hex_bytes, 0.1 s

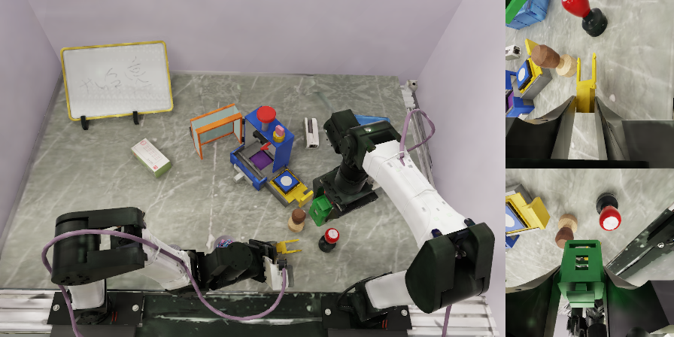R 196 782 373, 3 100 2, 46 0 -89, 46. L 86 889 308, 84 38 39, 13 56 -82, 24. Camera 938, 3 86 52, 100 -4 0

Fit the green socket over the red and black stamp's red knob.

82682F8197FC801860A308008008007FD80980AE8B
